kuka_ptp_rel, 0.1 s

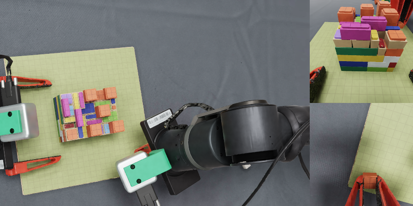R joints 12 150 -57 -26 -81 -19, 302 -89 18, -7 19 -98, 92 38 1, 14. L joints 4 139 -81 -53 17 100, 356 57 9, 10 -93 -34, -99 -11 0, 98. Camera 303 190 704, 10 -39 -91, -5 -92 39

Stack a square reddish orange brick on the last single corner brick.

R: PTP_REL {A1 0.38, A2 -0.38, A3 0.27, A4 0.31, A5 0.58, A6 -0.14}
R: GRIP(0.0)
